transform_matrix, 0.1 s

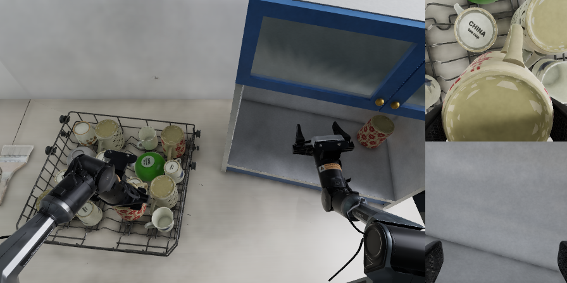R 439 -364 225, 100 -5 -5, -5 -99 13, 99. L 266 184 171, 12 -4 -99, -27 -96 0, 80. Camera 11 -2 871, 52 -7 -85, -6 -100 4
right matrix: 0.060 -0.046 0.997 0.439 0.125 -0.991 -0.053 -0.364 0.990 0.128 -0.054 0.225; gripper: 0.099
left matrix: 0.955 -0.271 0.117 0.266 -0.269 -0.963 -0.035 0.184 0.122 0.002 -0.993 0.171; gripper: 0.080

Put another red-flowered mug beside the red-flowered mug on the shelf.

right matrix: 0.098 0.100 0.990 0.420 0.165 -0.983 0.083 -0.322 0.981 0.155 -0.113 0.216; gripper: 0.100
left matrix: 0.968 -0.147 0.203 0.284 -0.136 -0.988 -0.069 0.161 0.211 0.039 -0.977 0.206; gripper: 0.064
